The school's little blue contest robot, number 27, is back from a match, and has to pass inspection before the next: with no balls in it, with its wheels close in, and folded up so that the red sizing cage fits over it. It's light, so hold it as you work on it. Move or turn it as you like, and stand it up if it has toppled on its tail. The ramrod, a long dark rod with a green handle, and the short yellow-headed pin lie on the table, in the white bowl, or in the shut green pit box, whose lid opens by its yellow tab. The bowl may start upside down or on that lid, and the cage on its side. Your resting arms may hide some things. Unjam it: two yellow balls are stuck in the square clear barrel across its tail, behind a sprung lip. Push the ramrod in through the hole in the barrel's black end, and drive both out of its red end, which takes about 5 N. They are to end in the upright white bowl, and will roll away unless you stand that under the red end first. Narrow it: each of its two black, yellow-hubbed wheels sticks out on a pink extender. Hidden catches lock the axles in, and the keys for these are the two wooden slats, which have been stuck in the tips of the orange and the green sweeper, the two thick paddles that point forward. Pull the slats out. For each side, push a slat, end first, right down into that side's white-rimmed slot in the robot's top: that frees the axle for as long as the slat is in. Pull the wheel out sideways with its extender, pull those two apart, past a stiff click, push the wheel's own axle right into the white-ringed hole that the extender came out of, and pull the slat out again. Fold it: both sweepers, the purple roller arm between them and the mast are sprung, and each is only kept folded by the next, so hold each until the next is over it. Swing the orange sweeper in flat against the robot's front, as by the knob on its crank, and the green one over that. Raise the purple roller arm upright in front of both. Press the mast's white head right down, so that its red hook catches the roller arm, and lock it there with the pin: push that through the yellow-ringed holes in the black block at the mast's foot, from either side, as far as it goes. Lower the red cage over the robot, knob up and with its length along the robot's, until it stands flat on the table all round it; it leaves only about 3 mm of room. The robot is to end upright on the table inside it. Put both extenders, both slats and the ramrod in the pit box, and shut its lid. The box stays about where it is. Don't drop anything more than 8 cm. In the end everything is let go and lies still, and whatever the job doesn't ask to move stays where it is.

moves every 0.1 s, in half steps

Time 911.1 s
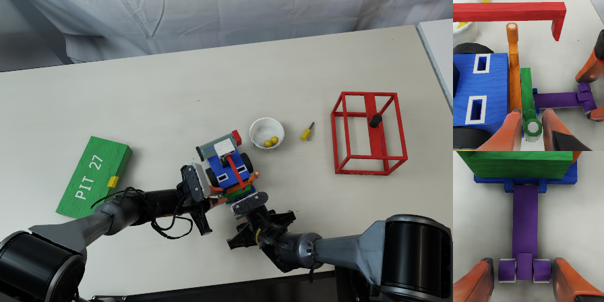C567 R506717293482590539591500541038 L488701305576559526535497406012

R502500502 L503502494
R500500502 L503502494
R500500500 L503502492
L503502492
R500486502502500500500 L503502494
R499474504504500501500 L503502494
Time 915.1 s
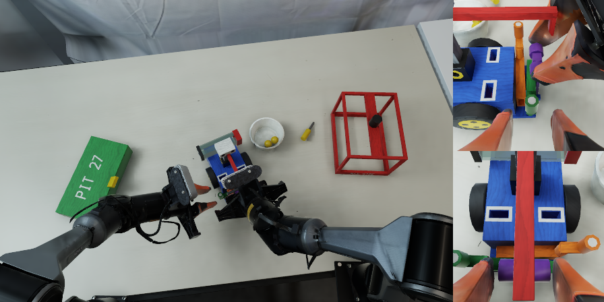C567 R499700309475578557591500541038 L481695303573559533540502408026

L467448538539454521495
L451434550541448528495
L445420551532452533492
L447410545520458535492
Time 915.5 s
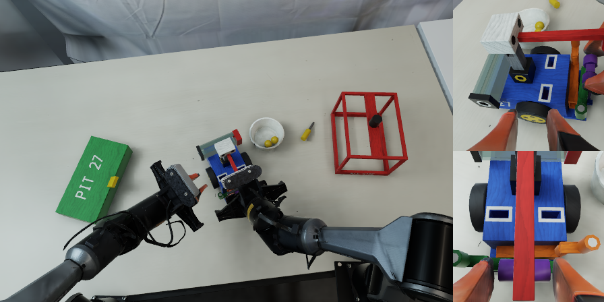C567 R499700309475578557591500541038 L474685310551560562559529424017

L464422540510468528492
L483446524502484518494
L499468506493500509495
L516460502485510508495
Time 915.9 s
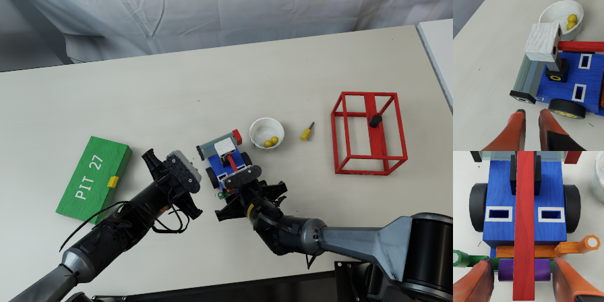C567 R499700309475578557591500541038 L471677314537565567561537430004

L545448508475528505495
L567442515467540504500
L575466526466550497500
L572484534465554491500
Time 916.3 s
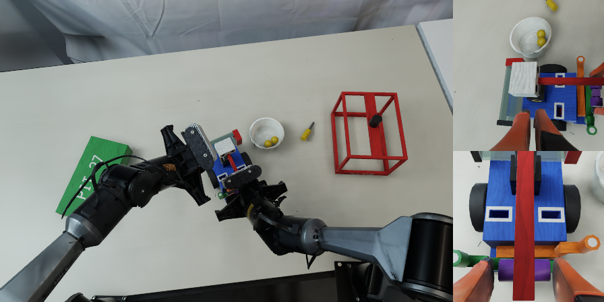C567 R499700309475578557591500541038 L482670318548575545544524414000

L554508546468550484500
L541518552469544478500
L524522548477532479500
L513520540481524479500
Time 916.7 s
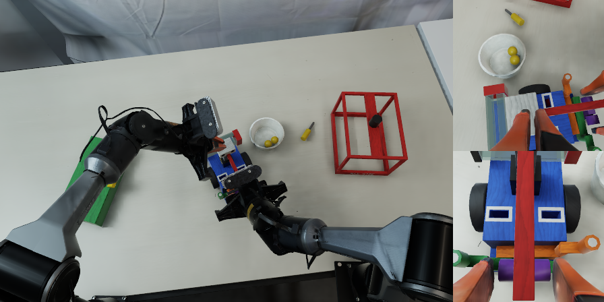C567 R499700309475578557591500541038 L488675326563575520526504403000

L505510523490514487500
L503498510497508492500
L502490502
L502488502
